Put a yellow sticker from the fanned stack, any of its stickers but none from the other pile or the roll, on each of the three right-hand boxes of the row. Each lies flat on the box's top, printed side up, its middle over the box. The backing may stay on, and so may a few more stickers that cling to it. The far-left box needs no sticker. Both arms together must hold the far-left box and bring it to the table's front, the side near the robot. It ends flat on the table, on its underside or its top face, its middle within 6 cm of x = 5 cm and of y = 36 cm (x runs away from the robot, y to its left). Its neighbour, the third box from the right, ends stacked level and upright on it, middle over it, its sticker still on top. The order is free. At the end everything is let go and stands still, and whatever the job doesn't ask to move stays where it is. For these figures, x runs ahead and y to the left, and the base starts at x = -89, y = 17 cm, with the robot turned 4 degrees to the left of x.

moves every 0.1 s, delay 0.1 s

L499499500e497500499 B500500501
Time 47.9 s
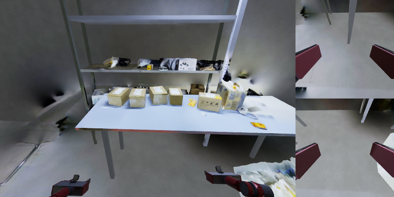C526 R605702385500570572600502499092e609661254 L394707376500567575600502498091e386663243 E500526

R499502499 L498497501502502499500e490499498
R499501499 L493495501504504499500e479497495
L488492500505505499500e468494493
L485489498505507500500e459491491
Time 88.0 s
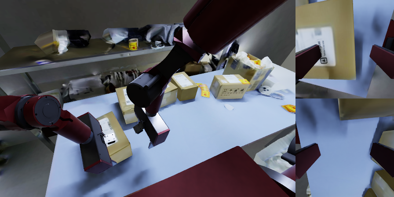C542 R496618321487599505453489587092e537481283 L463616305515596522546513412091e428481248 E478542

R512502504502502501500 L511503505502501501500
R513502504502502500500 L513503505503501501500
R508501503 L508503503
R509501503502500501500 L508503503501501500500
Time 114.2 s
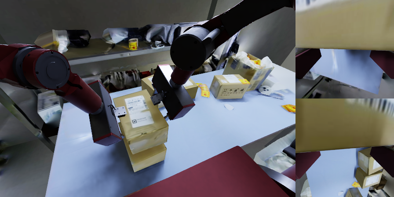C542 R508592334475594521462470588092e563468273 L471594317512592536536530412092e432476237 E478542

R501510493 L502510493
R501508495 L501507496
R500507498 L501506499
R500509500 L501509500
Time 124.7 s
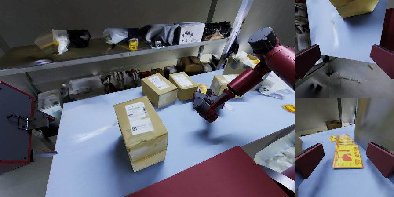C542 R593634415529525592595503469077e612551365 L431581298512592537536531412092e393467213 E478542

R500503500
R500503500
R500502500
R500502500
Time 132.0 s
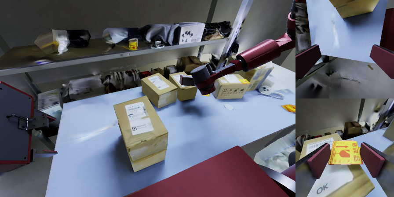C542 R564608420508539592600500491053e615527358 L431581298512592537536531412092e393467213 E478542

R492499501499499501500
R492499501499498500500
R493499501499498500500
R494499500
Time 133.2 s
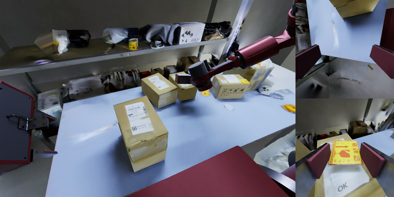C542 R556607421503541591600500497053e613525358 L431581298512592537536531412092e393467213 E478542

R497500500
R497500500499499500500
R498500500
R498499501
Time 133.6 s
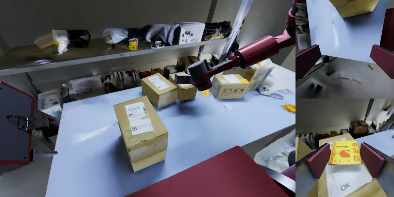C542 R555607421501542591600500498053e613525358 L431581298512592537536531412092e393467213 E478542

R497500501
R497500500500499500500
R497500500
R497500500
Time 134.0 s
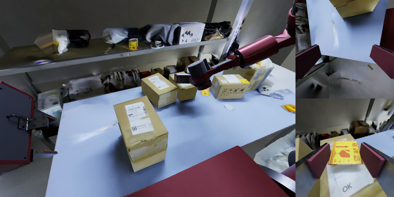C542 R554607421501542591600500499053e613525358 L431581298512592537536531412092e393467213 E478542

R497500500
hold
hold
hold
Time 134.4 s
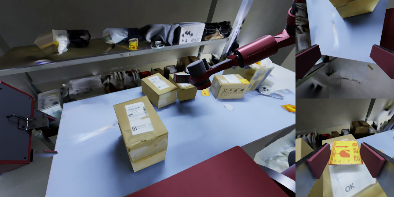C542 R553607421501542591600500499053e612525358 L431581298512592537536531412092e393467213 E478542

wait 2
R500504500
R500507500
R500508500
R500505500
R500505500
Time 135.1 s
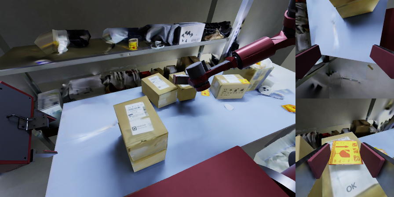C542 R552609421500542591600501499053e611526359 L431581298512592537536531412092e393467213 E478542

R500506500
R500504500
R501501500500499500524
R500500500500499501524
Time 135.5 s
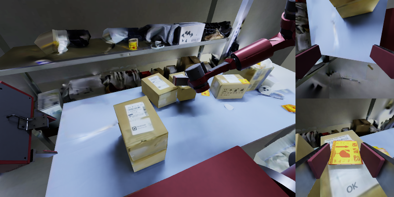C542 R552610421500542591600500500062e611527359 L431581298512592537536531412092e393467213 E478542

R500500500500500500505
hold
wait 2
R500494500
R500488500
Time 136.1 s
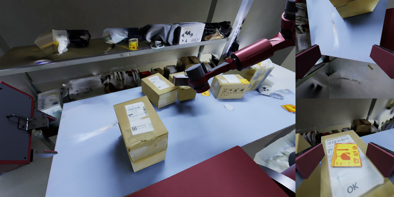C542 R552610421500542591600500500077e611527359 L431581298512592537536531412092e393467213 E478542

R500486500
R500488500
R500495501
hold
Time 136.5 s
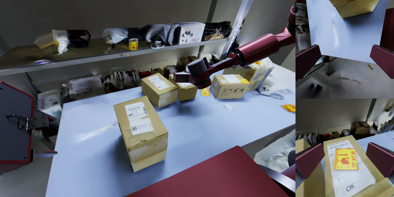C542 R552605421500542591600500500077e612524357 L431581298512592537536531412092e393467213 E478542

hold
hold
R528502497503504499500e511503498
R584504486511511498500e534509494
R615503471516514499500e548514489
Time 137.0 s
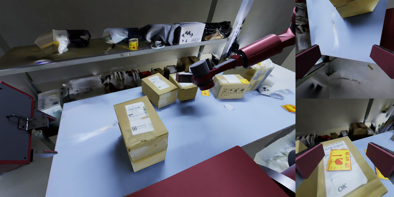C542 R563605420504537593600500495077e616524356 L431581298512592537536531412092e393467213 E478542

R587500469512510500500e539512490
R535499485505504500500e517505495
R506500498
hold
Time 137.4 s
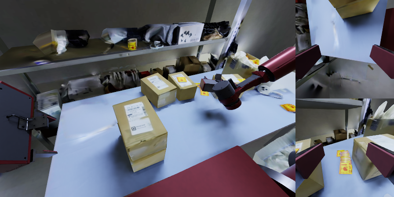C542 R592606411516524596599501483076e629528353 L431581298512592537536531412092e393467213 E478542

hold
hold
R501517506e493508507
R502554518500497500500e475529521
R502581521499492500500e463546529
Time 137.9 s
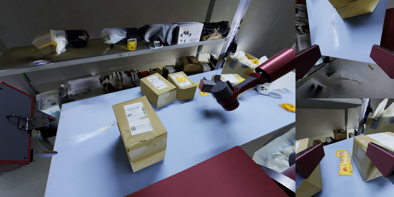C542 R592612414516524596599502483076e626532356 L431581298512592537536531412092e393467213 E478542

R499568513499492499500e470541522
R498532503499496498500e486521509
R499507499
hold
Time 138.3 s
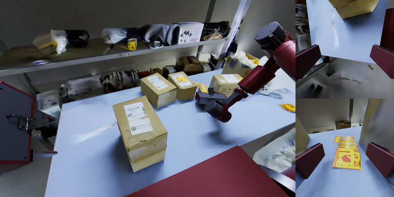C542 R592633418508525596600502491076e617544363 L431581298512592537536531412092e393467213 E478542

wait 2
R501500502
R502500504
R502500504e513504496
R501500503e515505496
R502500503
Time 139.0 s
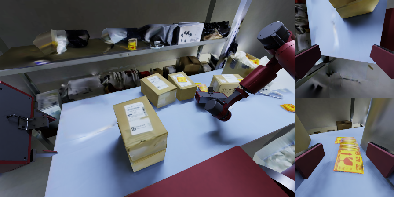C542 R592633420508525597600501492076e619544362 L431581298512592537536531412092e393467213 E478542

R501500503500499500500
hold
R501502500
R501503500e507506498
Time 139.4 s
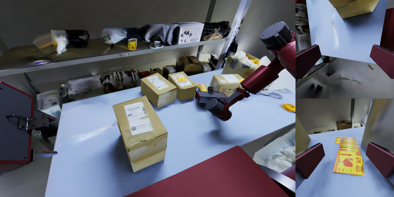C542 R592633420507525597600502493076e621545362 L431581298512592537536531412092e393467213 E478542

R500503500e508507498
R501503500
R500503500
R500503500
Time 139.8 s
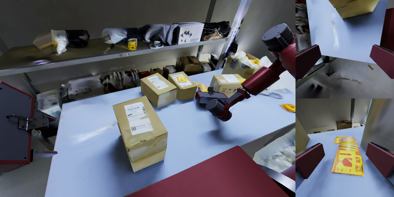C542 R592634420507525597600501493076e623546361 L431581298512592537536531412092e393467213 E478542

R500502500
R500502500
R500503500
R500503500
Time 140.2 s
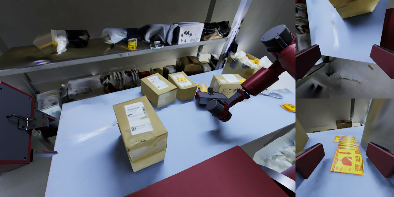C542 R593635420507525597600501493076e623547362 L431581298512592537536531412092e393467213 E478542

R500502500e505505499
Re506504498
hold
hold
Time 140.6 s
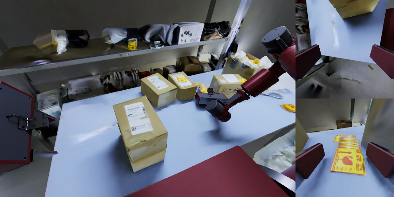C542 R592635421507525597600501493076e624548361 L431581298512592537536531412092e393467213 E478542

hold
R500502500
R500503500
R500503500
R500503500
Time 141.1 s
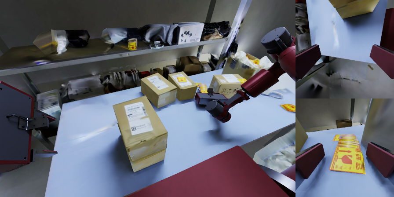C542 R593636420507525597600501493076e624549361 L431581298512592537536531412092e393467213 E478542

hold
R500500500500500500464
R500500500500500500464
R500500500500500500488
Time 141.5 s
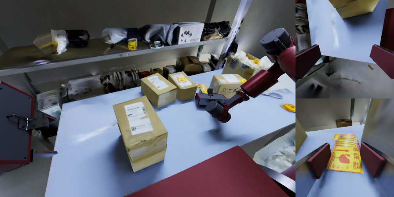C542 R593637420507525597600501492053e624549362 L431581298512592537536531412092e393467213 E478542

R500500500500500500488
R500500500500500500488
R500497500
R500493500
R500496500
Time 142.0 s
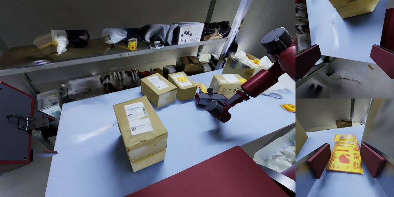C542 R592636421507524597600501493053e624549361 L431581298512592537536531412092e393467213 E478542

hold
hold
hold
R500494500500500500506
R500488500
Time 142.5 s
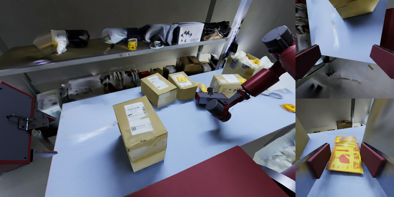C542 R592634421507524597600501493053e624548361 L431581298512592537536531412092e393467213 E478542

R500489500
R500489500
R500487500
R500486500
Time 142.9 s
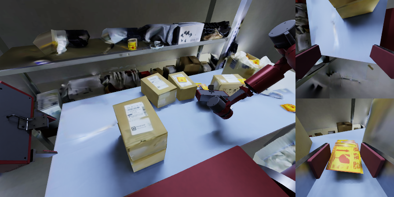C542 R592629421506524597600501493053e625543360 L431581298512592537536531412092e393467213 E478542

R500486500
R500487501
R500492501
R500491500
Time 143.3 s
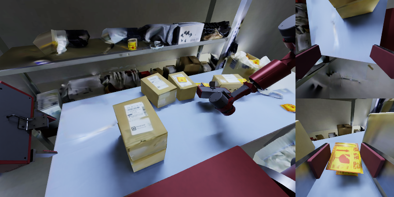C542 R592624421506524597600502493053e627538358 L431581298512592537536531412092e393467213 E478542

R500488500
R500486500
R501486500
R500486500
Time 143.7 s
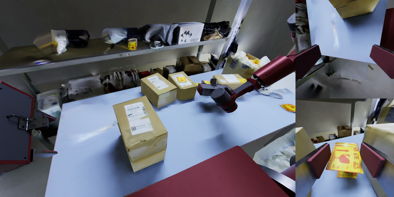C542 R592618421506524597600501493053e629534356 L431581298512592537536531412092e393467213 E478542

R500491500
R500492500
R500488500
R500486501
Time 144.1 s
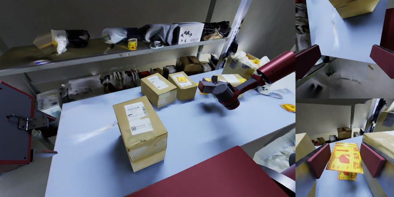C542 R592614421506524597600501493053e630530354 L431581298512592537536531412092e393467213 E478542

R501486500
R500486500
R500491501
R500497500
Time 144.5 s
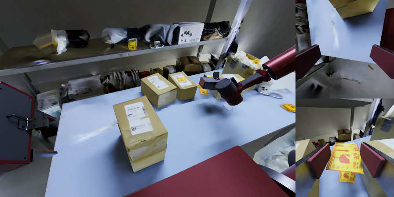C542 R592608421506524597600501493053e632526351 L431581298512592537536531412092e393467213 E478542

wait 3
R494500501500499501500
R488500502500497501500
R486499502500496500500
R486498502500496500500
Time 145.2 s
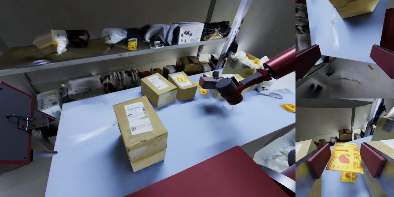C542 R590608421504525597600502495053e632525351 L431581298512592537536531412092e393467213 E478542

R486498502500496501500
R486499502500496501500
R486499502499496500500
R491499501
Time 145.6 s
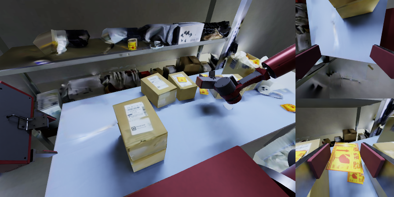C542 R584607422498525597600503501053e631524351 L431581298512592537536531412092e393467213 E478542

R491499501500498500500
R488499501500497501500
R486499501500496501500
R486499502500496500500
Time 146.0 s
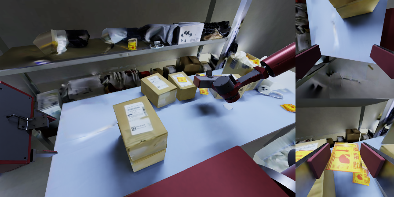C542 R579607422494526596600503505053e629524351 L431581298512592537536531412092e393467213 E478542

R486499502500497500500
R486499502499497500500
R485499502499496500500
R489499501500497501500
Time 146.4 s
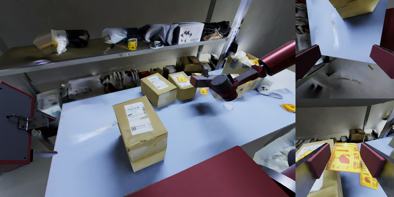C542 R573606423489527596599503511053e627523352 L431581298512592537536531412092e393467213 E478542

R489499500500497500500
R486499500500496500500
R486499501499496500500
R486499501499497500500
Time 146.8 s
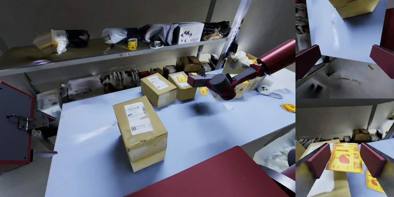C542 R568606423484527595599504516053e626522352 L431581298512592537536531412092e393467213 E478542

R485499500500496500500
R486500500500496500500
R486499500499497500500
R490499500
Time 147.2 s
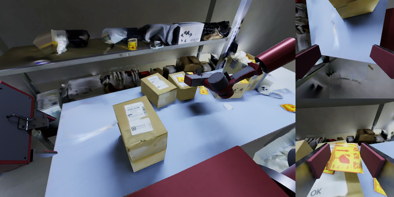C542 R562605423479528594598504521053e624521353 L431581298512592537536531412092e393467213 E478542

R490500500500497500500
R487500499500496500500
R486499499499496500500
R486499499499496500500
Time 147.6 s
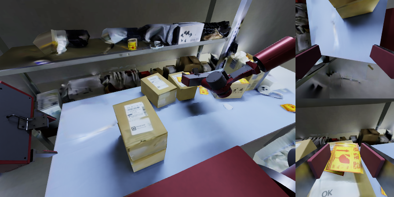C542 R557605423474529592597504525053e622520353 L431581298512592537536531412092e393467213 E478542

R486499499499496500500
R486499499499496500500
R486499499500497500500
R486499499500497500500
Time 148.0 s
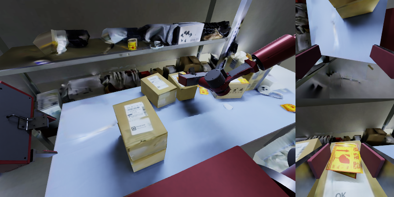C542 R551605422469530590595505531053e621519353 L431581298512592537536531412092e393467213 E478542

R486500498499496499500
R486500498499496499500
R486499498499496500500
R486500497499496500500
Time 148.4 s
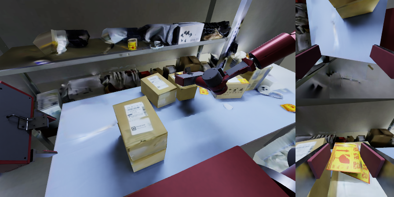C542 R545604422464531588593504536053e618518353 L431581298512592537536531412092e393467213 E478542

R486500498500496499500
R487500498500497499500
R487500497499497500500
R487500497499496500500
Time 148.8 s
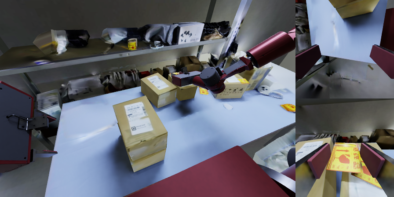C542 R539604421460532586591504541053e616517354 L431581298512592537536531412092e393467213 E478542

R487500497499496499500
R486500496499496499500
R486500496499496499500
R486500497499496499500
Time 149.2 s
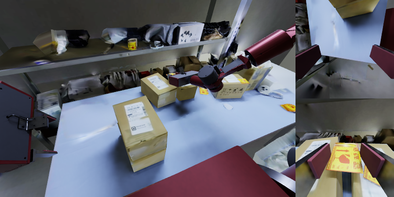C542 R533604419455534583588503547053e614516354 L431581298512592537536531412092e393467213 E478542

R489500498
R490500497499497499500
R488501496499496499500
R487500495499497499500
